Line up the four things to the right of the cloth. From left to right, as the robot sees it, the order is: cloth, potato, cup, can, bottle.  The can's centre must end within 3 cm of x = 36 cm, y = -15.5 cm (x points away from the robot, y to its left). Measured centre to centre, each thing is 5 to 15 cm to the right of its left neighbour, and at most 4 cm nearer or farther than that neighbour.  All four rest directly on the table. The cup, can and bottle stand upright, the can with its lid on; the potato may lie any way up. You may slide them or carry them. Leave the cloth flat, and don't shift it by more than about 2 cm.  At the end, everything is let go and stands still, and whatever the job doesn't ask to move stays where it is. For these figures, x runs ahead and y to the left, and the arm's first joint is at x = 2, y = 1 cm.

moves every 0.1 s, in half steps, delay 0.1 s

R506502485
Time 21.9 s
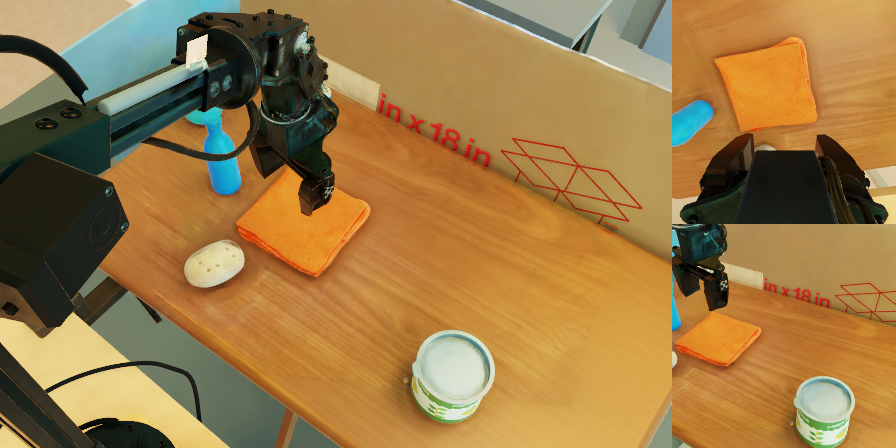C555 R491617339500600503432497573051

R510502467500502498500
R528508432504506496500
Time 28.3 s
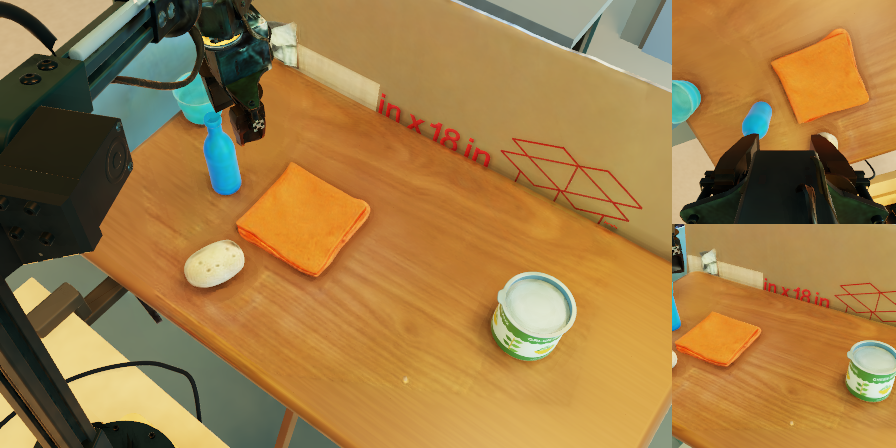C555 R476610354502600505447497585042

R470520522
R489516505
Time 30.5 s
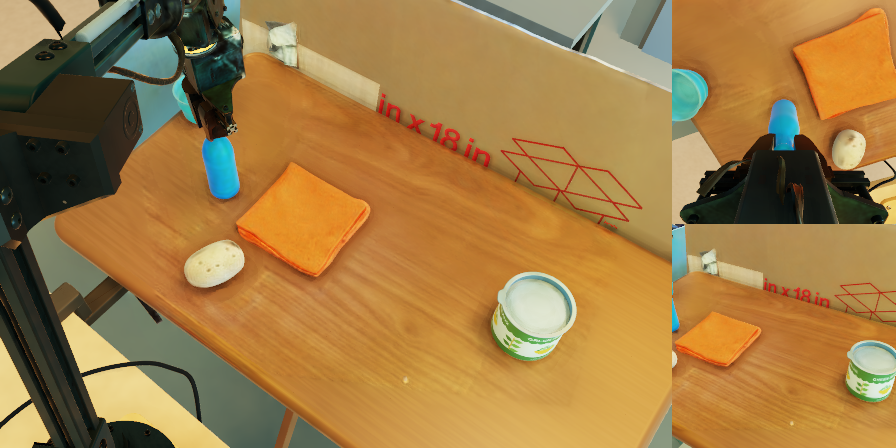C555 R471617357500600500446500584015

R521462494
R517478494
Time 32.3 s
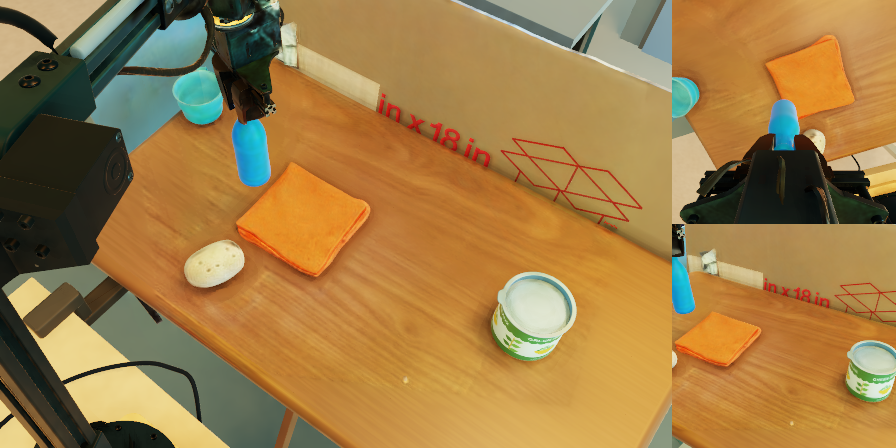C555 R483605350501600503444498583015

R618484408500508500490
R618484410500508502490
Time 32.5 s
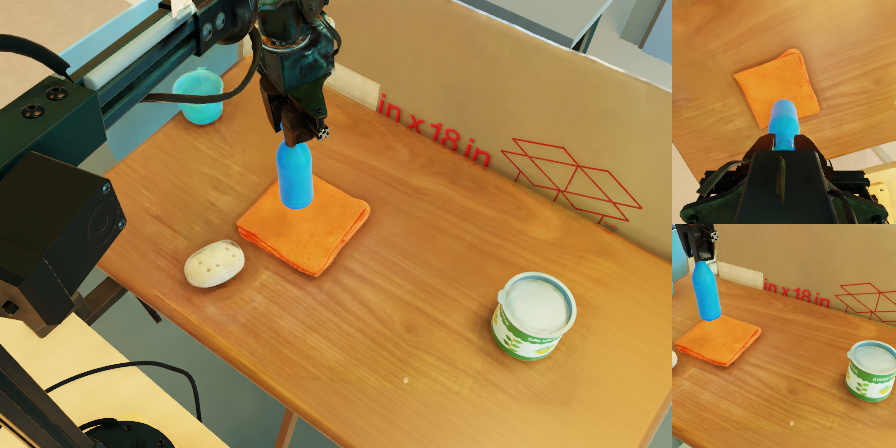C555 R494603341501600503443498582015

R621486412498510502490
R623486413498510500490
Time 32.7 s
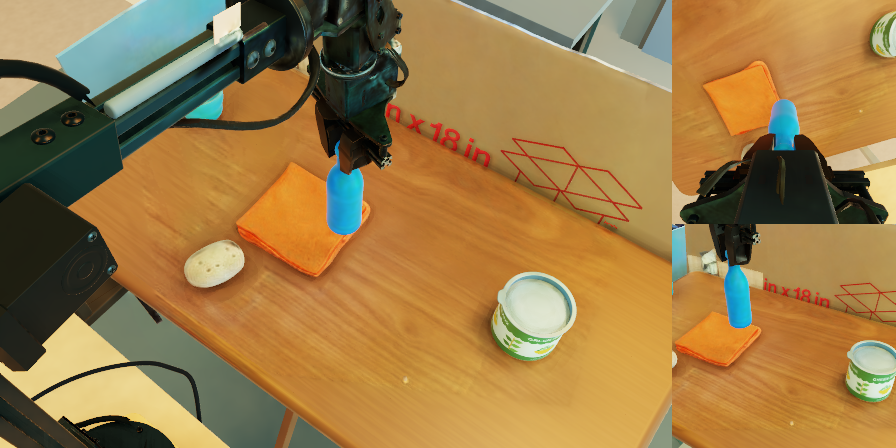C555 R505602332501600503443498582015

R628484419500508500490
R628486423500508500490
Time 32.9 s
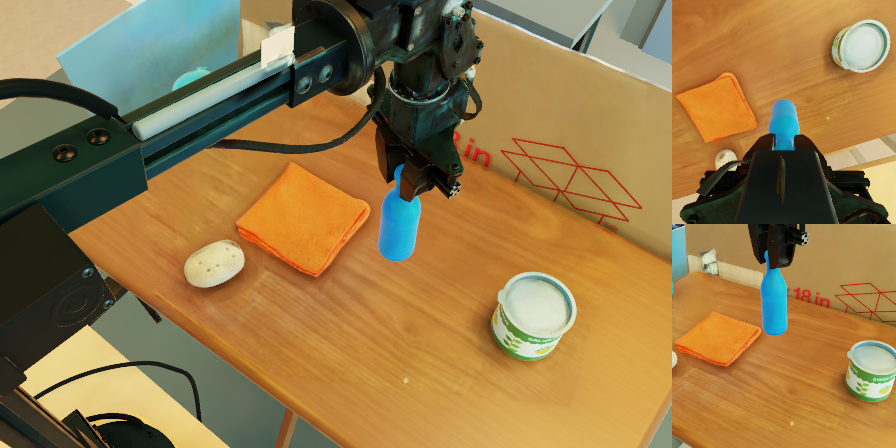C555 R517598324502600503444498583015

R631490429498508502490
R631492431498508502490
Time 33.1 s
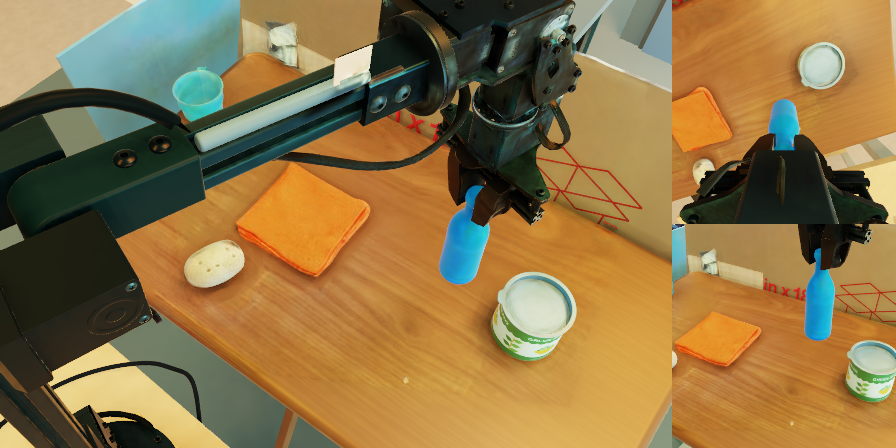C555 R529596317502600503444499583015

R626508437498506502490
R616524444498506502490
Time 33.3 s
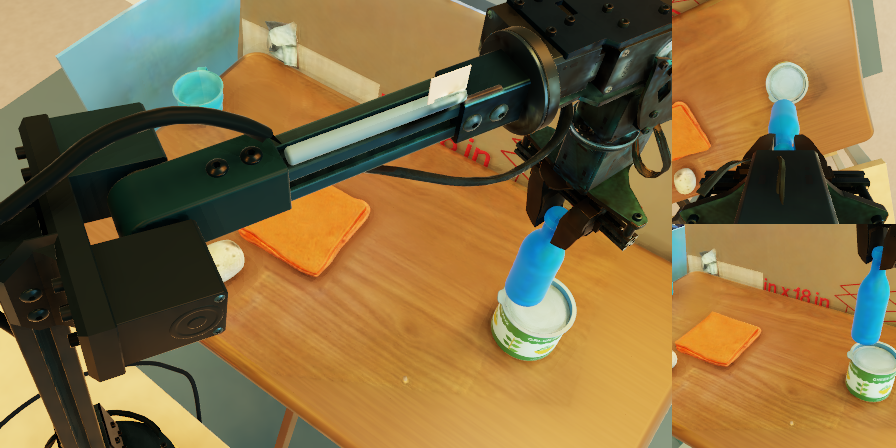C555 R542594311503600503445499583015

R586566460498506504490
R559598471
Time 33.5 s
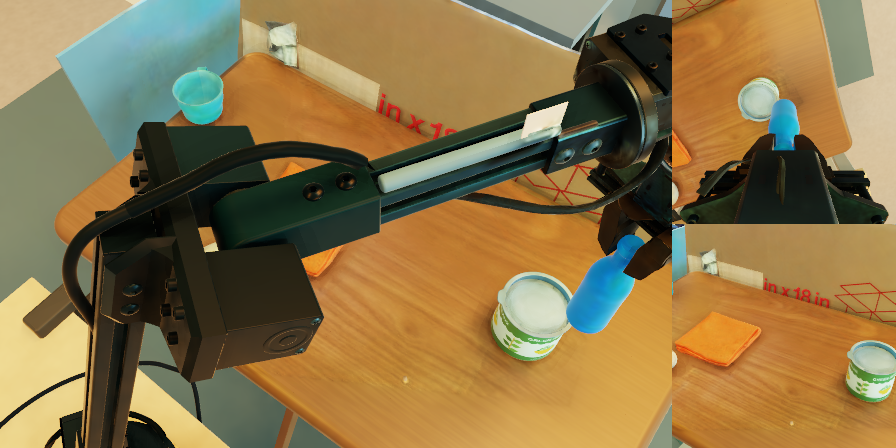C555 R552597306503600502446500584015

R531608486
R509610493
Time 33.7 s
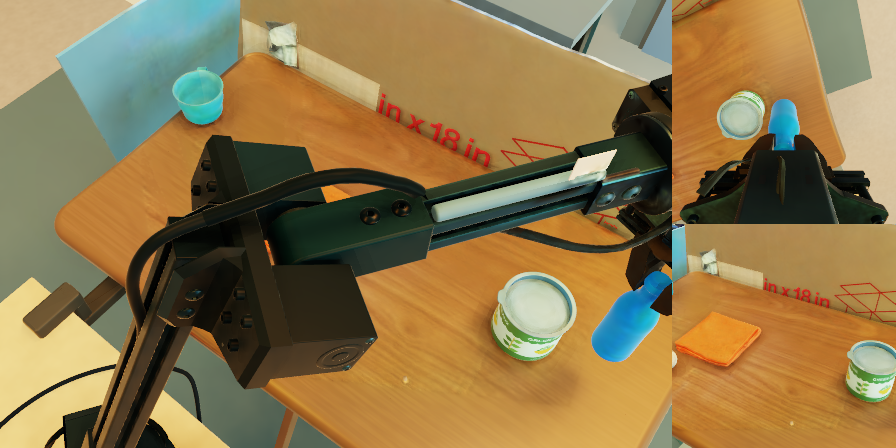C555 R558605304503600502447500585015

R498580498
R496552500
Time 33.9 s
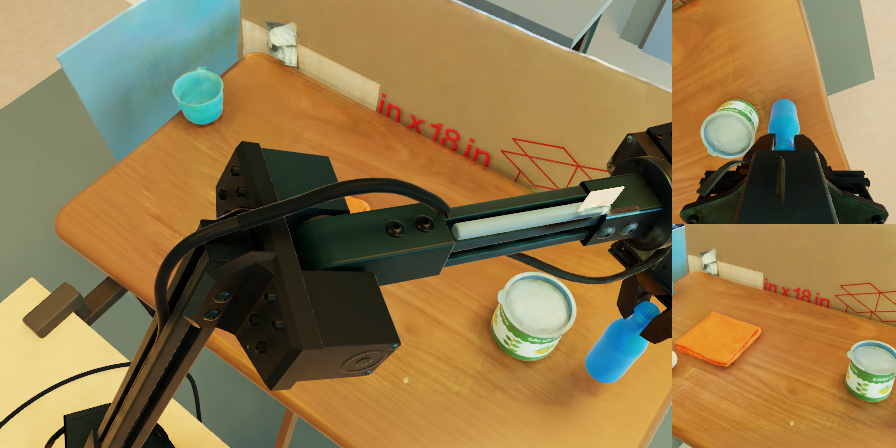C555 R559614303502600502447500585015

R498526500500498502523
R498514500500498502523
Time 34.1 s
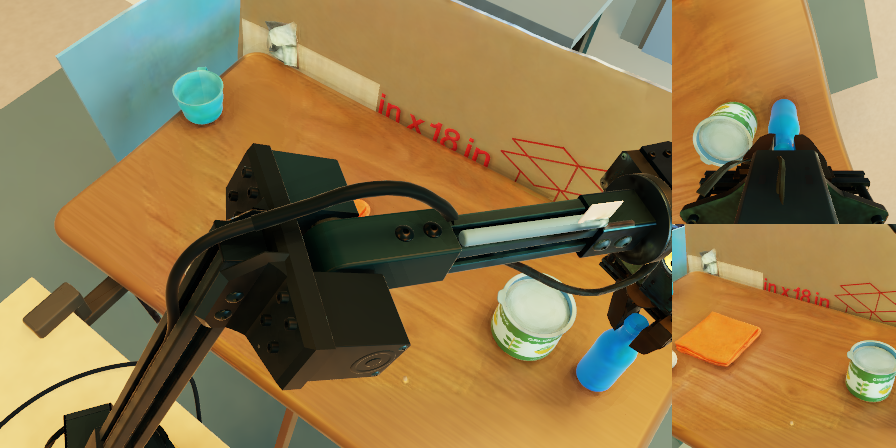C555 R559618303502600502447500585016

R496512500500500502519
R498510500
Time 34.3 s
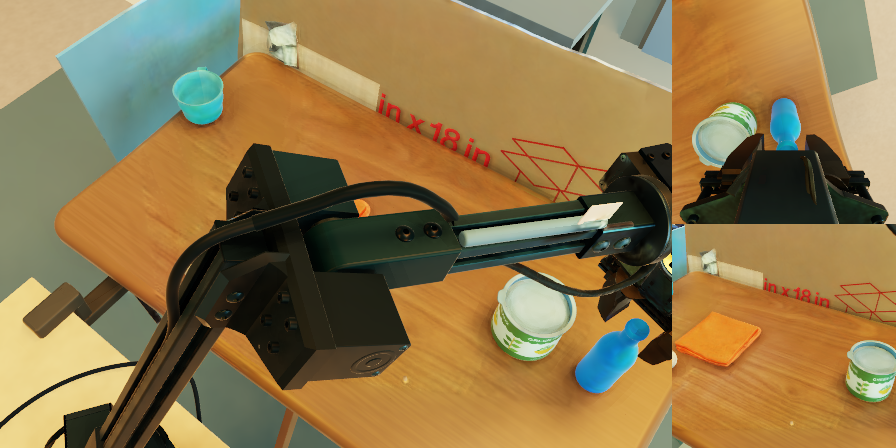C555 R559618303502600502446499584035

R498508500
R498508500
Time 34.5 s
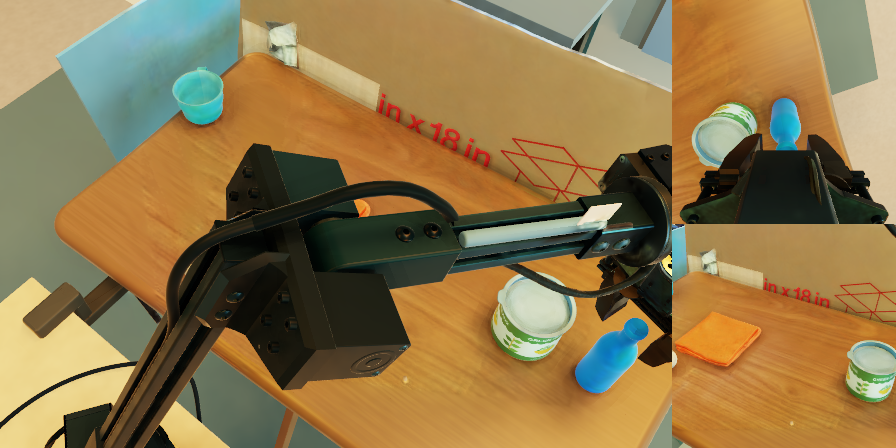C555 R559618304502600502446499584037

R498508500
R498506500
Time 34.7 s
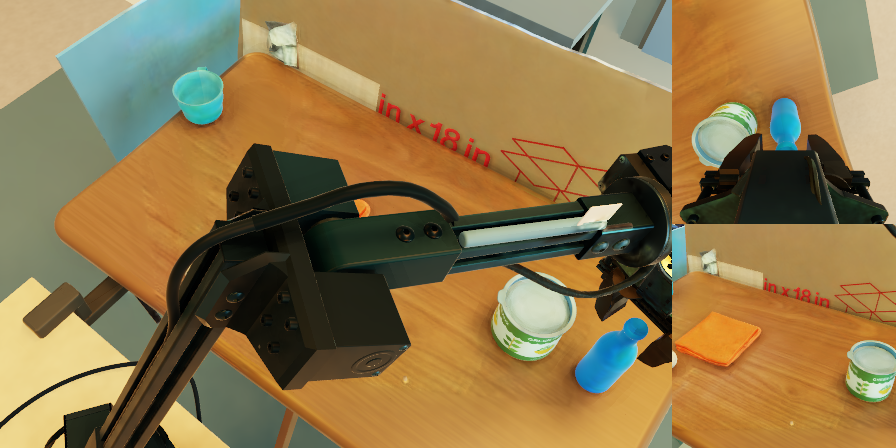C555 R559619303502600502446499584037

hold
hold
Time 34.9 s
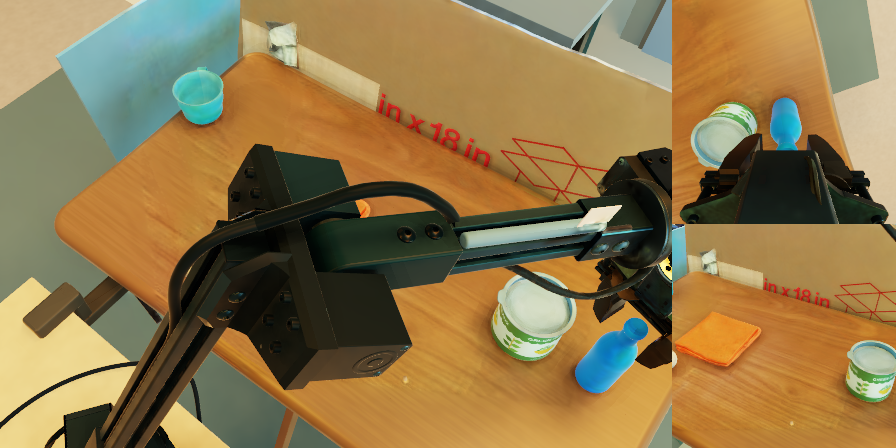C555 R559619303501600502446499584037

hold
R500484500
R502466498
R492442503
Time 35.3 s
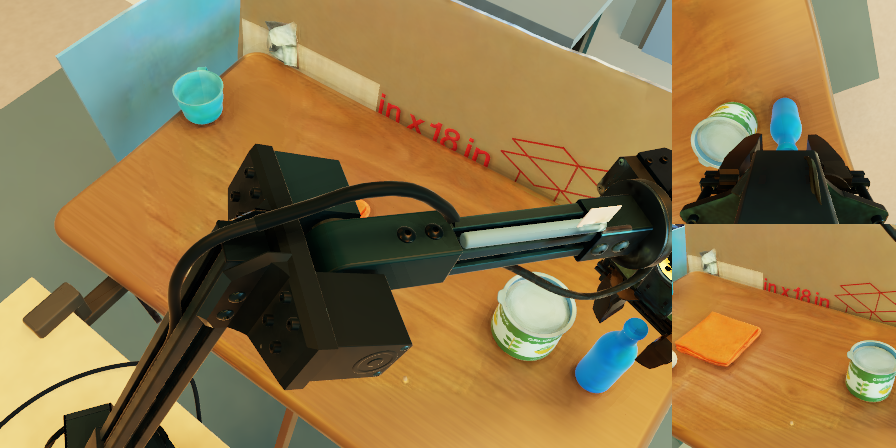C555 R558619303501600502446499584037

R487420506
R455444515
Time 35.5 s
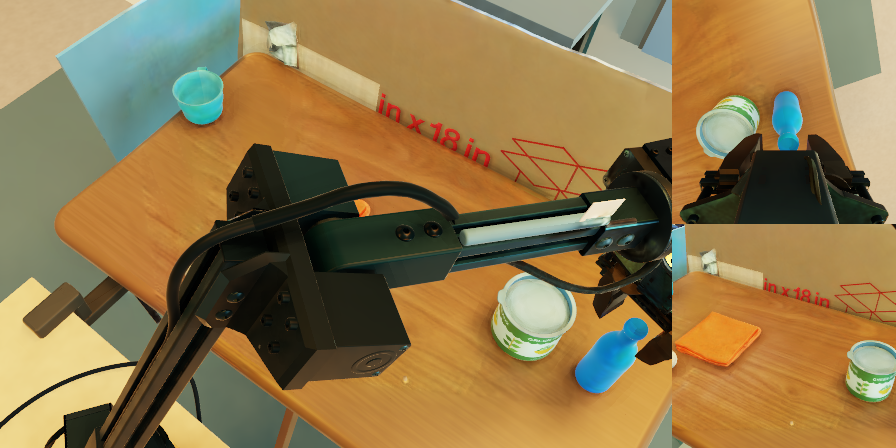C555 R557615303498600501446498584037

R428470524
R393504532500500498500
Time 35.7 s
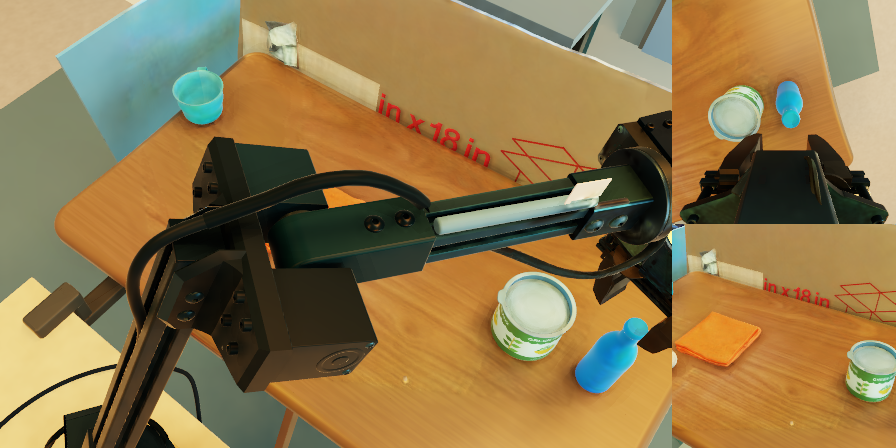C555 R553610303499600502448498585037

R375520547
R367522550500496500514
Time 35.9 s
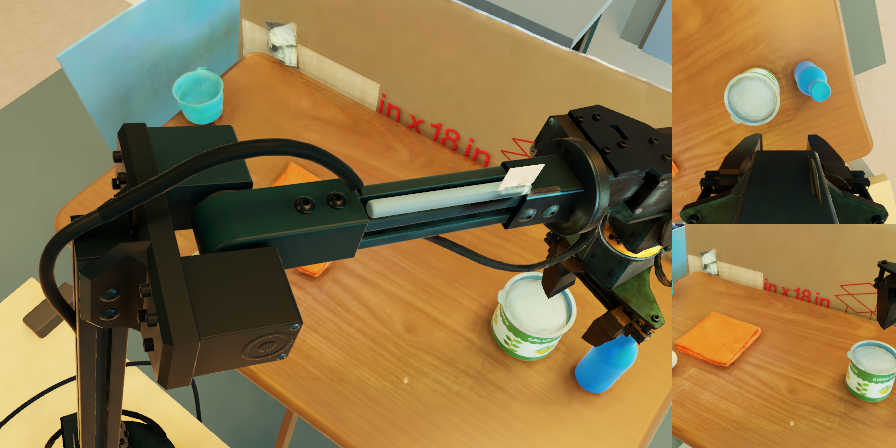C555 R543612306499600502450498586037

R368522545500496498514
R368524545500496498508
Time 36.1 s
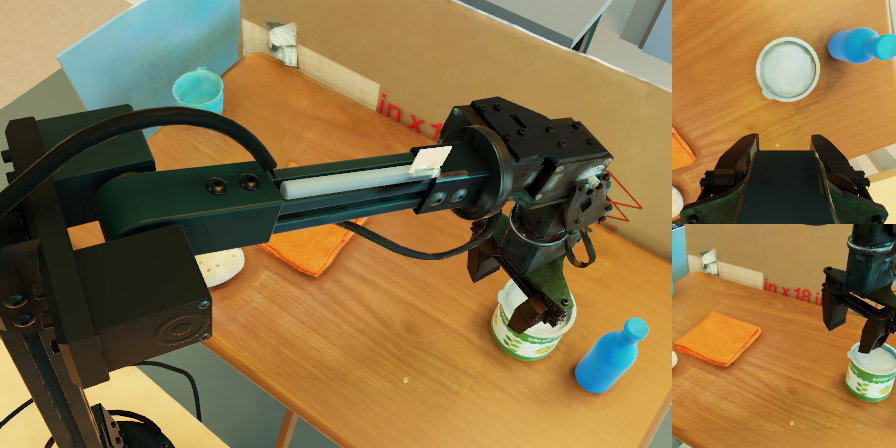C555 R530615310499600502451498587046

R366524546500494498500
R368526545500492498500
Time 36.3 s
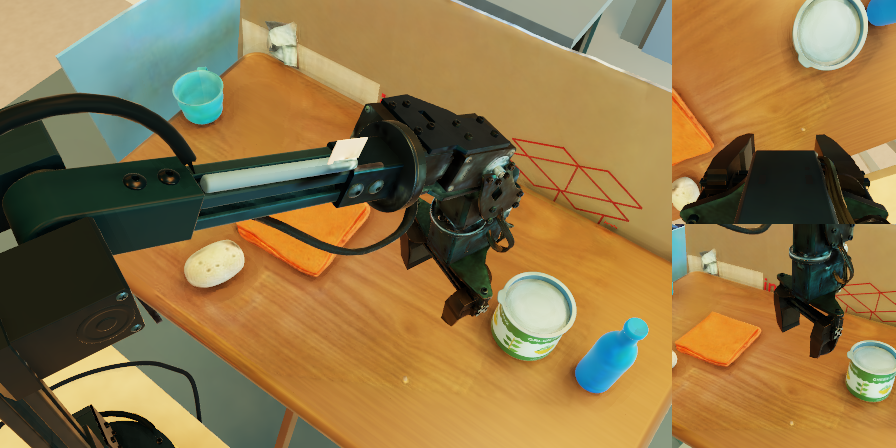C555 R518618314499600502452498588050

R368528543500492498500
R368526541502492498500
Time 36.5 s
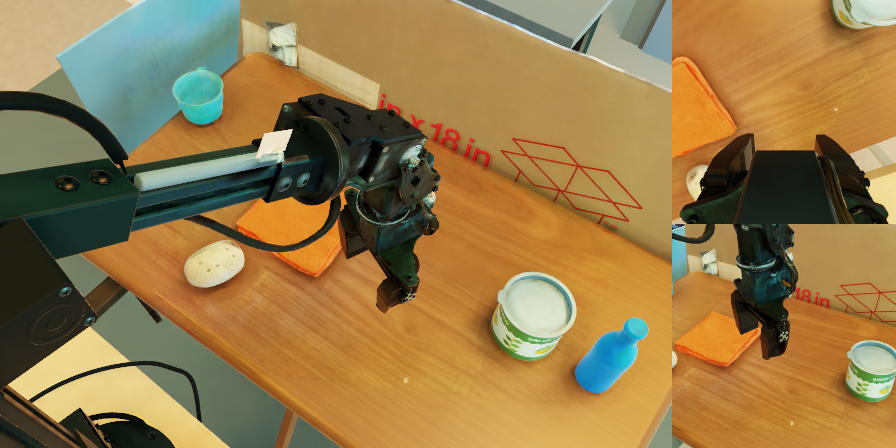C555 R505621319499600502453498588050

R366528542502492498500
R370528541500490498500
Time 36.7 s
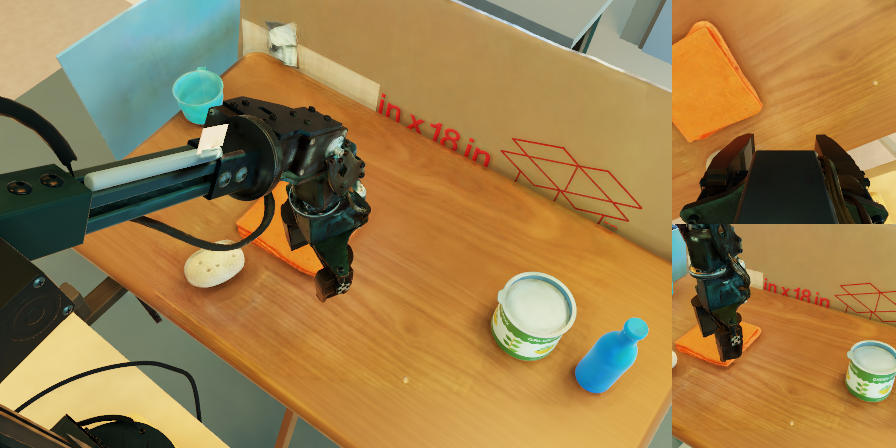C555 R493624323499600503455497589050

R376526538500488500500
R408520527500488500500
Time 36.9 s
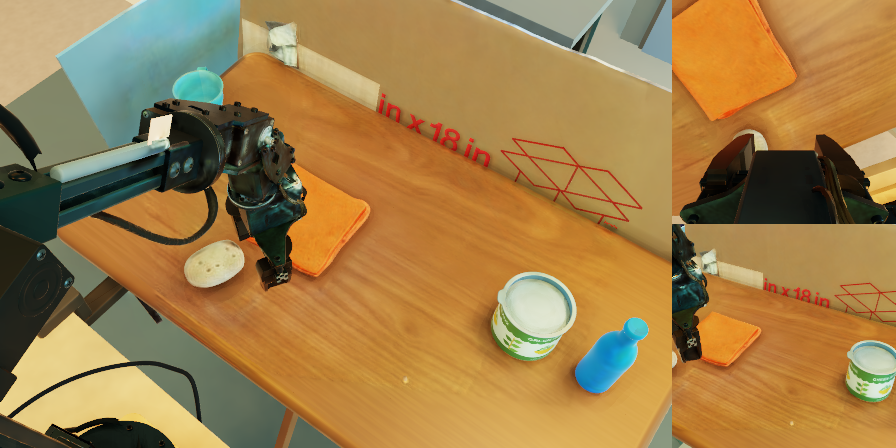C555 R481627327499600504456496590050

R437512515500490498500
R468508506498494498500
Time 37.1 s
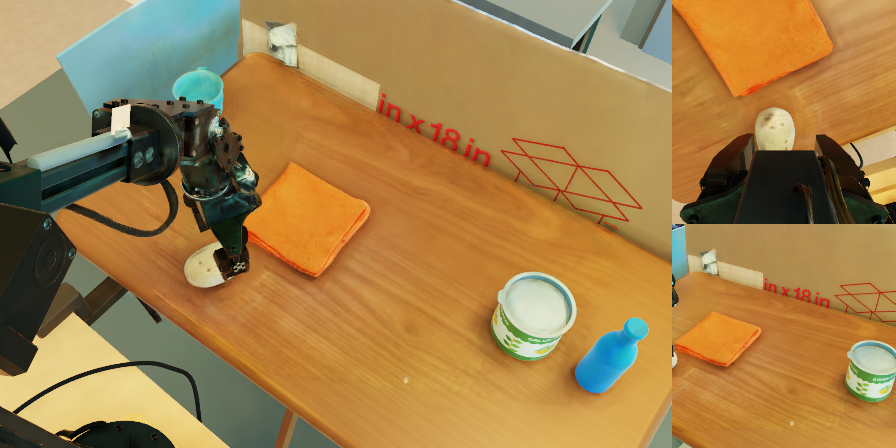C555 R473628329499600505454495589050

R486502502498494498500
hold
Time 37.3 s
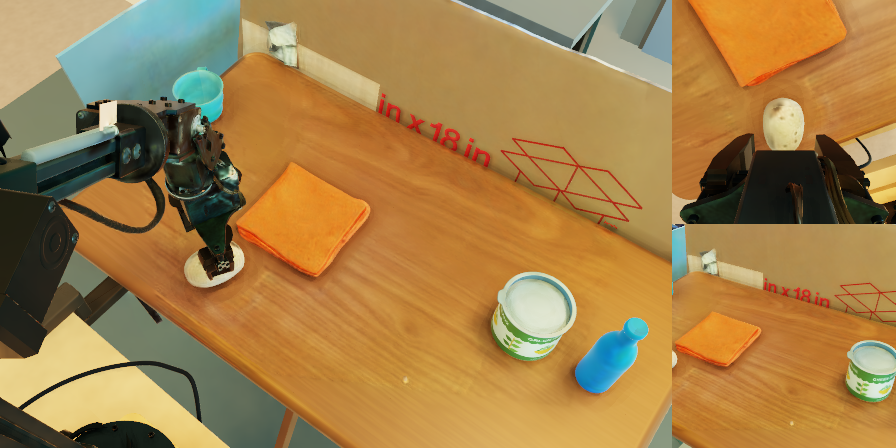C555 R470629330498600504453496588050

hold
hold
R500512500
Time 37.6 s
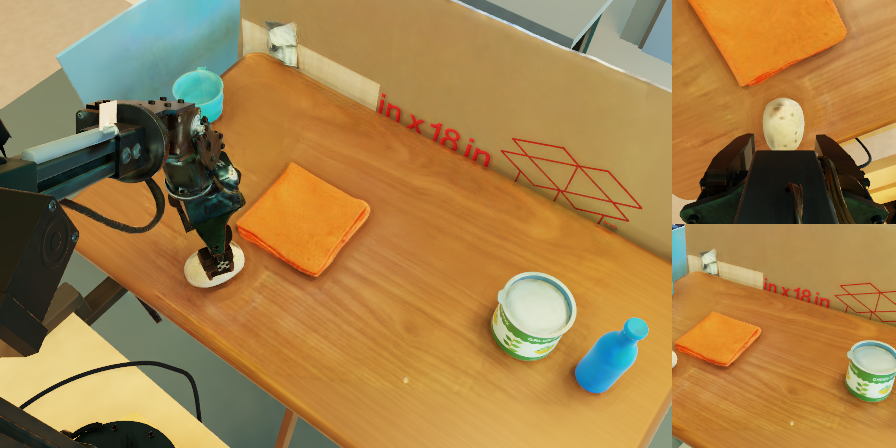C555 R470629330499600504453496588050

R502524500500496500500
R502542498
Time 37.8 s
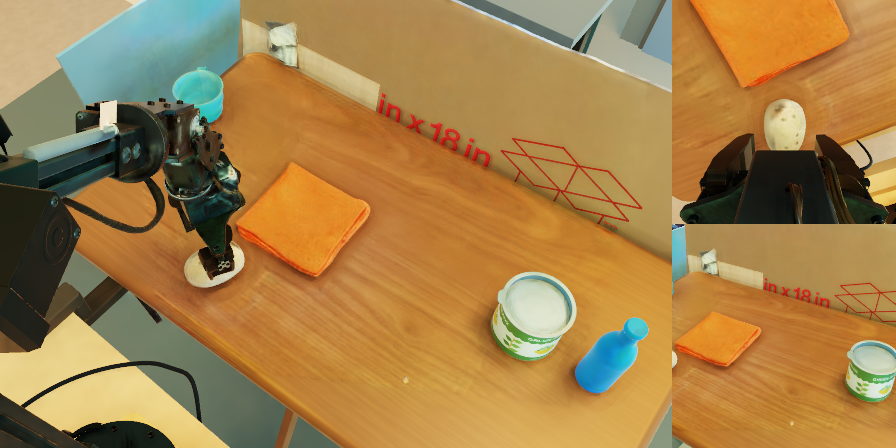C555 R470630330499600505453495588050

R502554496
R501546494
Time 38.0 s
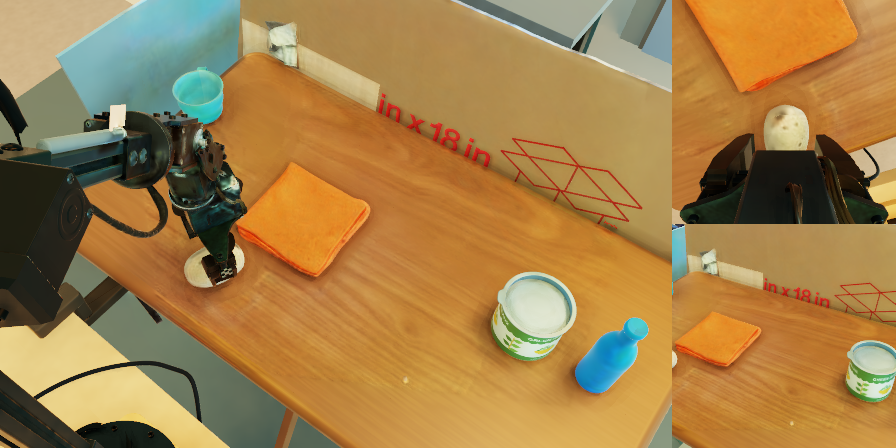C555 R470634331499600505452495588050

R501532494
R502516498500500500460
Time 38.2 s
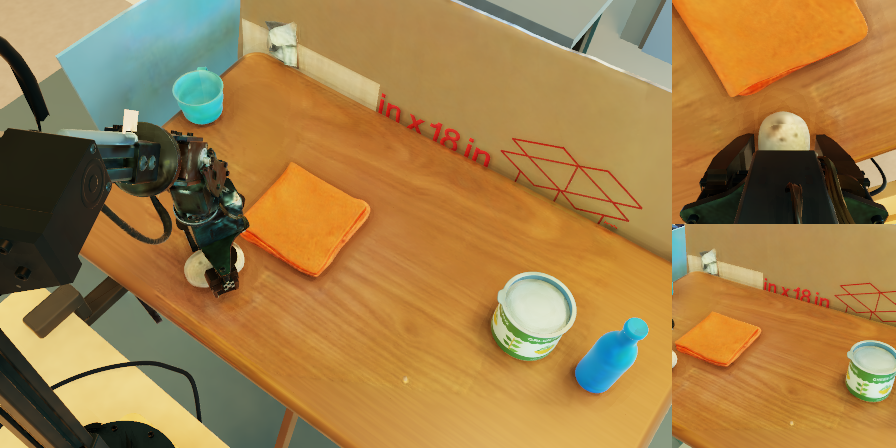C555 R470639330499600504452496588050

R500506498500500500460
R500500498500498500460
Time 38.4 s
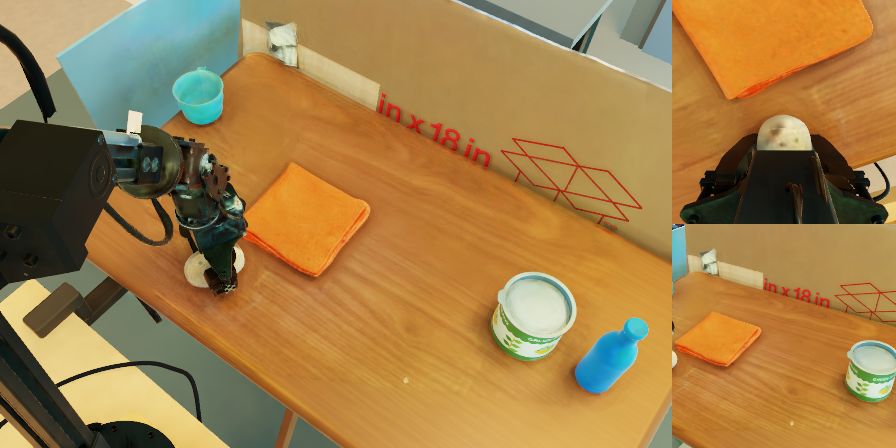C555 R470640330499600504452496588040

R500500498500498500461
R502502498500500500461
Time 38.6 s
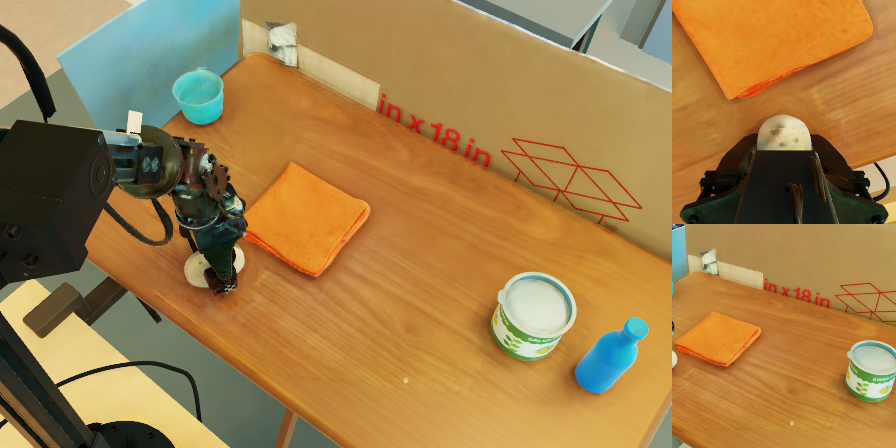C555 R470640330499600504452496588039

R504478500
R504454500
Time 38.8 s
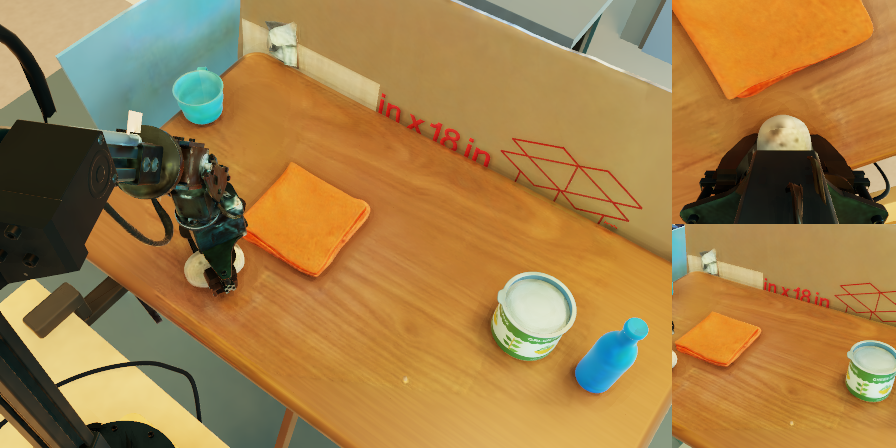C555 R470640330499600504452496588039

R518446502
R532444512
